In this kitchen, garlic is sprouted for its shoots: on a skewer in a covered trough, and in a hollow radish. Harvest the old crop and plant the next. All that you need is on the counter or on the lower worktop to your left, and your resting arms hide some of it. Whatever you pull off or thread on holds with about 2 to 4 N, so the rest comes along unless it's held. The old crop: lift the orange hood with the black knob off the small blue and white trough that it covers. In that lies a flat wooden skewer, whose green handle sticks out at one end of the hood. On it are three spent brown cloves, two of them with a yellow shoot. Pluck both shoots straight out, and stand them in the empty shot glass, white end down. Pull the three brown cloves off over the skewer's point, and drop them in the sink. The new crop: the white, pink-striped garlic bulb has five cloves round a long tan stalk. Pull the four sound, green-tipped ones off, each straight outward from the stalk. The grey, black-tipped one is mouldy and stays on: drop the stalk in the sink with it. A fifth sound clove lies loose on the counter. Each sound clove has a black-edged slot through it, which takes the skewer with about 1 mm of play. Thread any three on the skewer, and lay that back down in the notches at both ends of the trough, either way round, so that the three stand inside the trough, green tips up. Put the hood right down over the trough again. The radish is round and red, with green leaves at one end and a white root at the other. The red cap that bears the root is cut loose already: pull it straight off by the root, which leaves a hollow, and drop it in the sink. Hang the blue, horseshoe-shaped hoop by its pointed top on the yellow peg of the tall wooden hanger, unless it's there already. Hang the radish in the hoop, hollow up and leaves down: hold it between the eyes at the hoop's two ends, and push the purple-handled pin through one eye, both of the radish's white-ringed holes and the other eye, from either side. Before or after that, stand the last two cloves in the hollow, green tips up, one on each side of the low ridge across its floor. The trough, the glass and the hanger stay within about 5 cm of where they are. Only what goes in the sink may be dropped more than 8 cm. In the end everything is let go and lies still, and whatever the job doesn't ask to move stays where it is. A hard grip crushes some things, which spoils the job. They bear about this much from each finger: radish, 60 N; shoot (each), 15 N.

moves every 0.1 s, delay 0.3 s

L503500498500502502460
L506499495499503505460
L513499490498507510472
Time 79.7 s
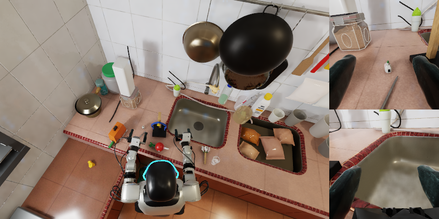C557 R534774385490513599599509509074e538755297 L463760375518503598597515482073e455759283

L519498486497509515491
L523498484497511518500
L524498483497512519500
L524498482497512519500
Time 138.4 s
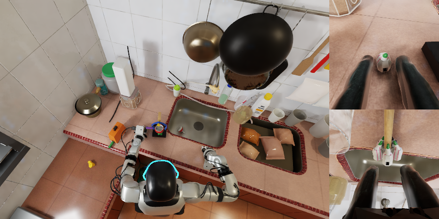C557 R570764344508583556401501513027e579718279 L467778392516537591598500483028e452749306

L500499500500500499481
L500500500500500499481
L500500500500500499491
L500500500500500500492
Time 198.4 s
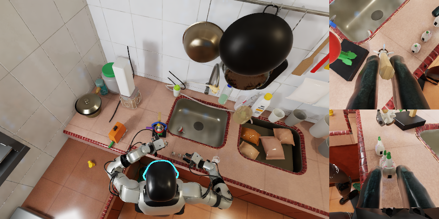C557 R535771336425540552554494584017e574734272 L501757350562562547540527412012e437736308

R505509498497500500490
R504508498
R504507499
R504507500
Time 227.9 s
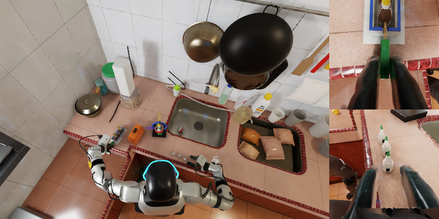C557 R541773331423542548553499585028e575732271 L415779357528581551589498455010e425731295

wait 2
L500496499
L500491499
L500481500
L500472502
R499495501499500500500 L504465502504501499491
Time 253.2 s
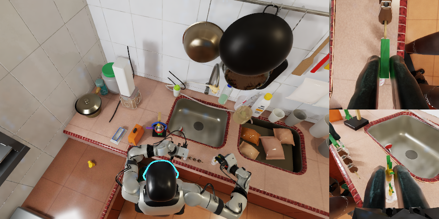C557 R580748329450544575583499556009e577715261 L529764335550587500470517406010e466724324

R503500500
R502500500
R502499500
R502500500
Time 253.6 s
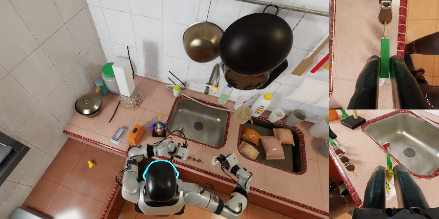C557 R582749329452545575584500554009e577716261 L529764335550587500470517406010e466724324

R502499500
R502500500
hold
hold
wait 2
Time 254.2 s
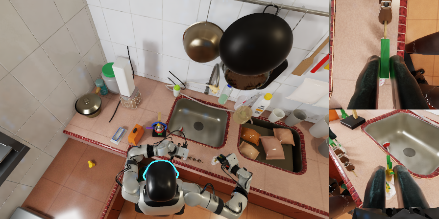C557 R582749329452546575585500553009e577715261 L529764335550587500470517406010e466724324

R501500501
R501500503499500499500
R501502506497500498500
R500504509495500497500
R501507508496500498500
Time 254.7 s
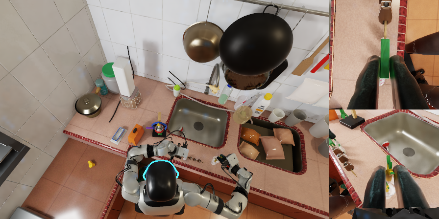C557 R582748330453546575585500553009e577715261 L529764335550587500470517406010e466724324

R501511505496500498500
R501515502497500499500
R501517500
R501514499
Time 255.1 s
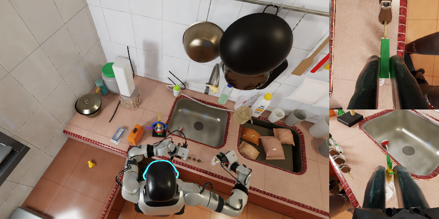C557 R582749333454550573584500554009e578714264 L529764335550587500470517406010e466724324

R500513498
R499511498
R500511499
R500510499
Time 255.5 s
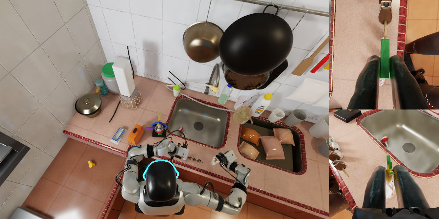C557 R583753333454551573585500553009e578717266 L529764335550587500470517406010e466724324

R500510499
R499510499
R499507499
R499504499
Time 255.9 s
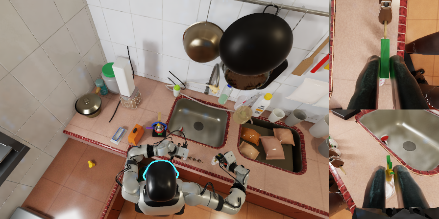C557 R583756333454551573585500553009e578718266 L529764335550587500470517406010e466724324

R499502500
R499502500
R499502500
R499502500
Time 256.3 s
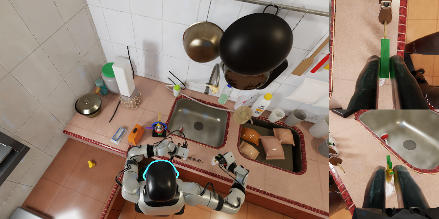C557 R583758333454551573585500553009e578720266 L529764335550587500470517406010e466724324

hold
R499501500500500500520
R499500500500500500520
R500500500500500500511
hold
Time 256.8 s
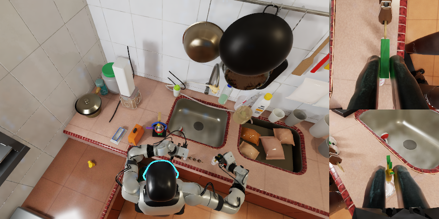C557 R583758333454552572585500553013e578720266 L529764335550587500470517406010e466724324

hold
hold
hold
hold
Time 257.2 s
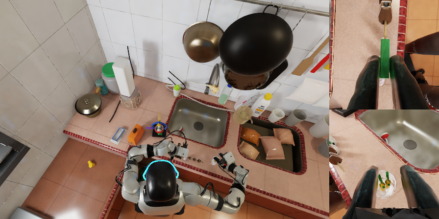C557 R583759333454552572585500553028e578720266 L529764335550587500470517406010e466724324

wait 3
R501495498500500500507
R501491497500500500507
R502480496502499499500 L501499502501500500491
R501472498503498499500 L501497503502500499491
R497472504507495496500 L505492510506498498491
R493474511510493493500 L508487516510497497491
R489479516513491490500 L511482523514495496491
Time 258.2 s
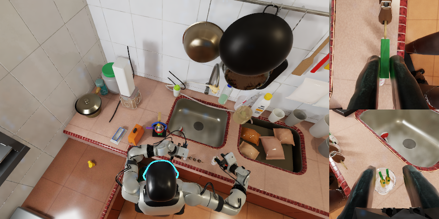C557 R584756331455553572585499553034e578718265 L529764335550587500470517406010e466724324

R487483518514490488500 L513480527516494495491
R485484520515489487500 L513479530517494495491
R484486519514490486500 L512480532517494495491
R483486519513491486500 L511481533518495495491
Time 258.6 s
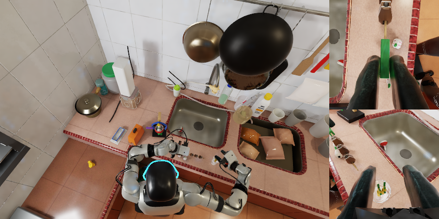C557 R581748334453548574579486559034e578715265 L532761340552585511474528408010e467723324

R481484520514491486500 L511482533518496495491
R480483522514491485500 L510482534518497495491
R480483522514492485500 L508484534518498496491
R480483523514493484500 L507484533519499496491
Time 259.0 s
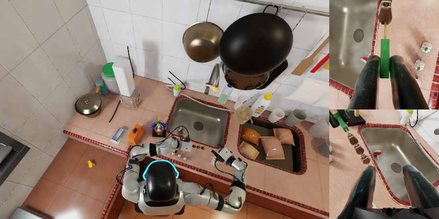C557 R576742341452542577568463563034e578716267 L535755351555578530482546413010e469721324

R480484523514494484500 L506484533519500496491
R480485524513494484500 L506482531519501496491
R481487525513495483500 L505481530519502496491
R483489526512496483500 L505478528519504495491
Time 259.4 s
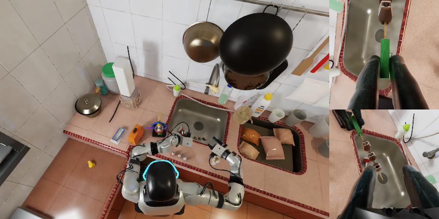C557 R569736349452536580554440560034e579716271 L537751362557568547487563424010e471720324

R484492526512496482500 L504476526519505495491
R487496526510497482500 L502474524518505495491
R490500523508499484500 L502475520517504496491
R494502518505500487500 L502479515513504497491
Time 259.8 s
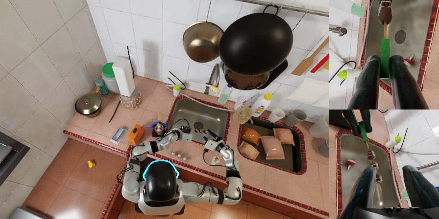C557 R563731357453531582539423551034e579715276 L538746371561556557489576436010e471720324

R496503515504500489500 L502482512511503497491
R496501513504499491500 L501483510510503497491
R498500512504500492500 L500484509509502498491
R499499510503500494500 L501485507507502498491
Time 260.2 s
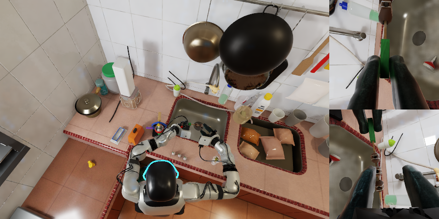C557 R557729366456529585520411541034e579716283 L539739379567541562491587452010e470720324

R498499509503500494500 L501486507507502498491
R499498506502500496500 L500489505505501499491
R499498506502500496500 L501489504505501499491
R499496506503500497500 L501489504505501499491
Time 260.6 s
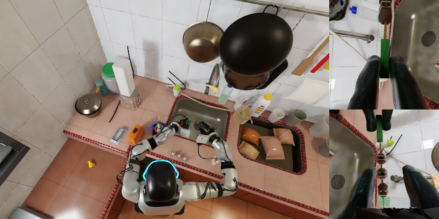C557 R556729370457529585512408538034e578717286 L539736381569534563492591459010e470719325

R498496507503500497500 L501488505505501499491
R498496506503500497500 L501488504505501499491
R499495505503500498500 L501490502504501499491
R500496503 L502492501503501499491
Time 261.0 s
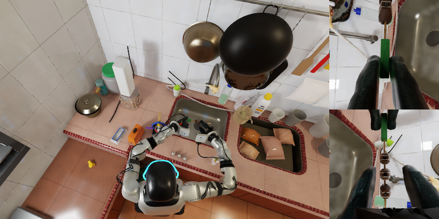C557 R555730372458530586508407536034e578718288 L538734383570531564493593463010e470719325

R500495502 L501493501
R499494501 L501494501
R498494501 L502494500
R499494502 L501494501
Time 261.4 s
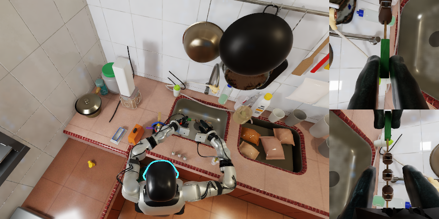C557 R555730373459530586506406535034e577719289 L539733383571529564493593465010e470719325

R499495501 L501495500
R499497501 L501496500
L501498500
hold
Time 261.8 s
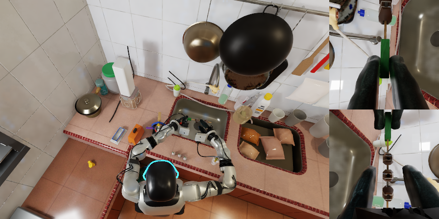C557 R555730373459529586506406534034e577719289 L539732383571528564493594466010e470718325

hold
hold
R498501505
R496502510
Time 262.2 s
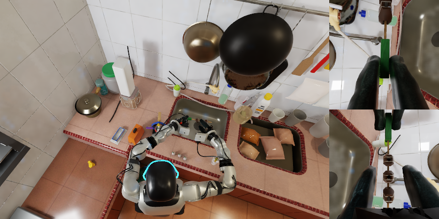C557 R555729373459528587506406534034e577719289 L539731383572528564493594467010e470718325

R496506513
R497511511497501499500
R498510510497501499500
R498509508
R498508507
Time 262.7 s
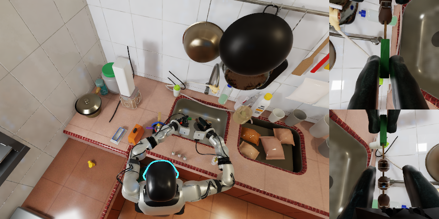C557 R553728377458526587506405532034e576720292 L539731383571528564493594467010e470718325

R498507507
R498506505
R499506504
R498505504
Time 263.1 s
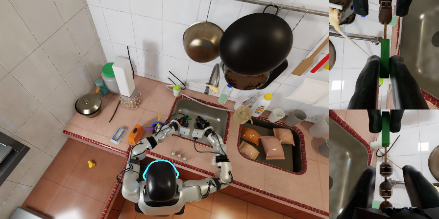C557 R552730380459527587506406533034e575722296 L539731383571528564493594467010e470718325

R498504503
R498503501
R498503500
R498502500
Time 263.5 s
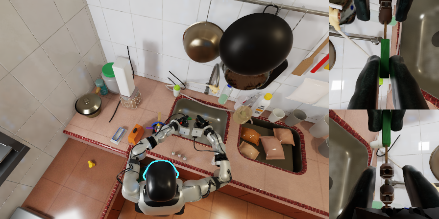C557 R552731381459528587506406533034e574723297 L539731383571528564493594467010e470718325

R498502500
R498502500
hold
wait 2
R500500500500500500475
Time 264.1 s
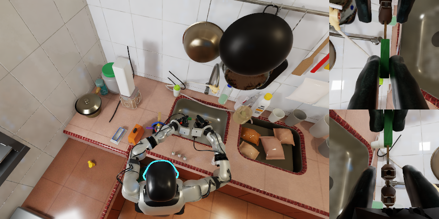C557 R551731382459528587506406534034e574723298 L539731383571528564493594467010e470718325

R500500500500500500475
R500500500500500500487
R500500500500500500493
R500500500500500500493
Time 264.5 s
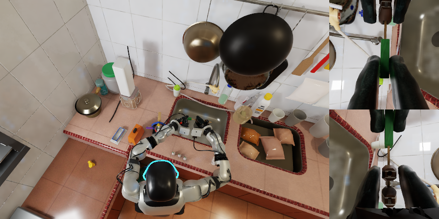C557 R551731381459529587506406534020e574723298 L539731383571528564493594467010e470718325

R500500500500500500493
R502500499 L498500500
R505500499 L497500500
R511500498 L495500501
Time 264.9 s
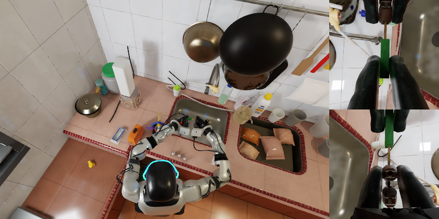C557 R551731381459529587506406534017e574723298 L539731384571528564493594467010e470718325

R517500497 L492500502
R521500496 L490501503
R526501496499503500490 L487502505
R531501497499505500490 L483503508499497500491
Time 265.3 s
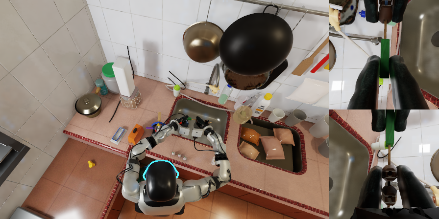C557 R551731381457528586505406533017e574723298 L539731383572528564493594467010e469718325

R535502498498507500490 L480503511499496500491
R529500496499504499490 L480503511499496500491
R525499496499503500490 L483503510499496500491
R522500497499503500490 L484503509498496500491
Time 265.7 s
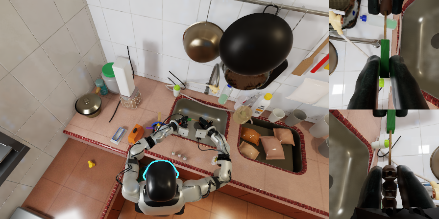C557 R557732380456528585505406533017e574722298 L538730382574527561492594468010e467718325

R518500497 L485504508498496500491
R517500497499503500490 L486505508498496500491
R518502497499504500490 L485505509498496500491
R512500497 L488504507499497500491
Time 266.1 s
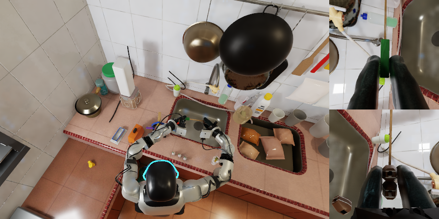C557 R562731379456528585505406533017e574721299 L535730382574526561492595469010e465718325

R511499498 L488503507499497500491
R509500498 L489504506499497500491
R505501498 L493504504
R503502498 L497503501
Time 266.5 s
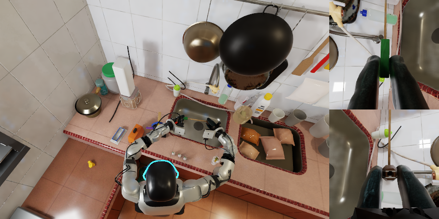C557 R568731379459528587506406534017e573721299 L532730384573527563492595468010e464718325

R501502499 L499503500
L499503500
L499503500
L499502500
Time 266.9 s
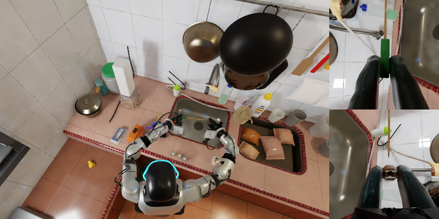C557 R570731378459528587506406534017e573720300 L530731385571527564493594468010e463718325

hold
hold
hold
hold
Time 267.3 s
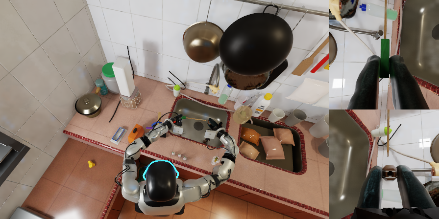C557 R570732378459529587506406534017e573720300 L530731385571528564493594468010e463718325

hold
R502499497
R505499494
R507501490 L497501495497500501491
R508500488499500500490 L495502491495500503491
R505502488497501501490 L490505483490501506491
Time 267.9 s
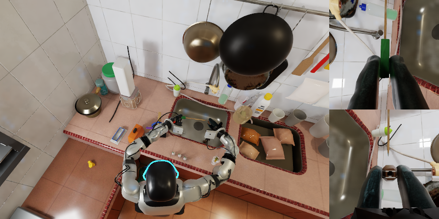C557 R570732378459529587506406534017e573720300 L530731385571528564493594467010e462718325

R499502490496500501490 L487507476486501508491
R495503493495501502490 L483507470482501510491
R492503496495501502490 L484507467481501510491
R490504499494502503490 L483506467481501510491
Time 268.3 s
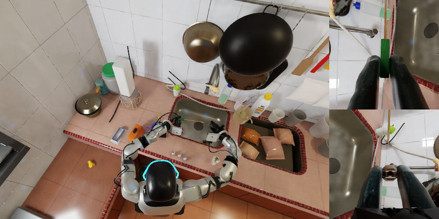C557 R572733374459532586506407537017e575720297 L527733382570536562489591460010e459717325

R489504501493503503490 L483507467481500510491
R488507504492504503490 L481508469481500510491
R486510506491505504490 L481509470480500509491
R485514509490506506490 L480510473480499508491
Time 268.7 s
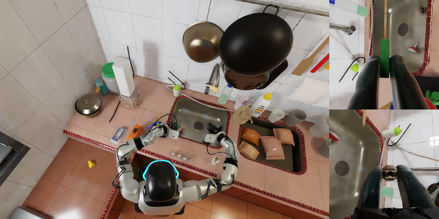C557 R569735372459538583508411544017e576719293 L520736371565557550479577440010e452714324

R483515511489507507490 L480512474479499507491
R483519513487508508490 L479515476479499506491
R484522514486509509490 L479517479479499504491
R487526513485510510490 L479521482479499503491
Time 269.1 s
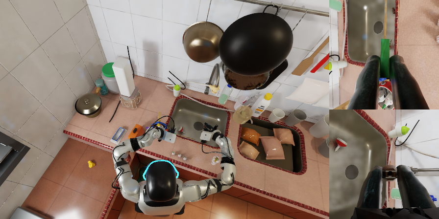C557 R563739374461545581516417554017e576720294 L513740360558574534472557423010e448711322

R489529512485511511490 L479523485480499502491
R493531509485511511490 L481524489482499501491
R497529507487511510490 L482523493484499501491
R500521504490508507490 L487519495487500501491
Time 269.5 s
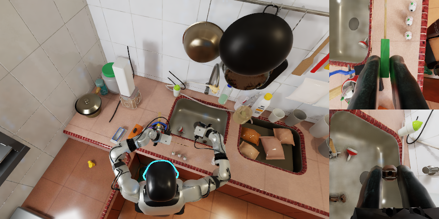C557 R557745378463552576528428563017e573723298 L507745353554583516471537412010e445711321

R501517503492507505490 L489516497490500500491
R500514503493505505490 L491514497492500500491
R500513503494505504490 L492513497493500500491
R500510503496504504490 L493511498494500500491
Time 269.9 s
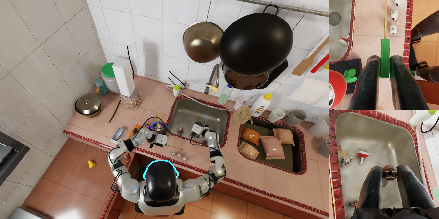C557 R554756381464561571545445570017e569726303 L500753349554584500472518406010e442715319

R500508502497503503490 L493510498494500500491
R499505502498502502490 L495507498495500500491
R499504502498502501490 L496507498496500501491
R499505502498502502490 L496507498496500501491
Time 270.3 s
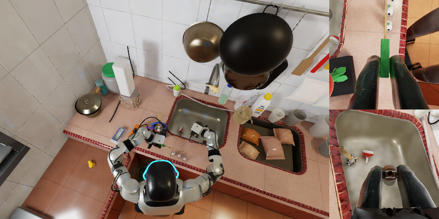C557 R554760382465564568552452571017e567728305 L498757349555583494472511405010e442717319

R499505502497501502490 L496508498496500500491
R499505502498501502490 L497508498496500500491
R499503501 L498505498497501500491
R498501501 L499503498
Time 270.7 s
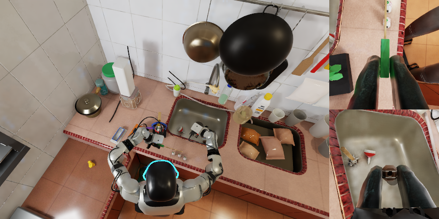C557 R554762382465565567554455571017e567728306 L497758349555583491473508404010e441718319

L500503498
L500503498
L500503498
L499502499
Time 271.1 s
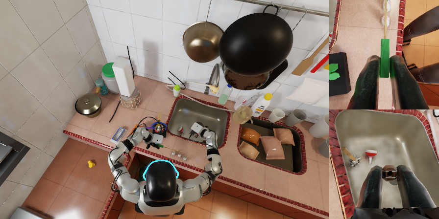C557 R554763382464566566556458572017e566729307 L496760348556582489473506404010e441719319

hold
hold
R500499500500500499528
R500499500500500500528
